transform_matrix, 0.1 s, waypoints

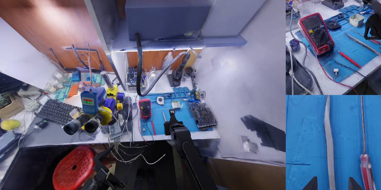R 357 -138 64, 46 3 -89, 13 -99 4, 29. L 192 112 202, 80 -50 -32, -53 -85 0, 100. Base. Camera 219 22 654, 51 2 -86, 3 -100 0
right matrix: 0.877 0.128 0.464 0.357 0.130 -0.991 0.027 -0.138 0.463 0.036 -0.886 0.064; gripper: 0.029
left matrix: 0.274 -0.529 0.803 0.192 -0.170 -0.848 -0.501 0.112 0.947 0.001 -0.323 0.202; gripper: 0.100
base: 0.000 0.000 0.000

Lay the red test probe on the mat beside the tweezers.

right matrix: 0.880 0.089 0.467 0.355 0.081 -0.996 0.036 -0.107 0.469 0.006 -0.883 0.070; gripper: 0.032
left matrix: 0.270 -0.530 0.804 0.192 -0.170 -0.848 -0.502 0.112 0.948 -0.001 -0.319 0.202; gripper: 0.099
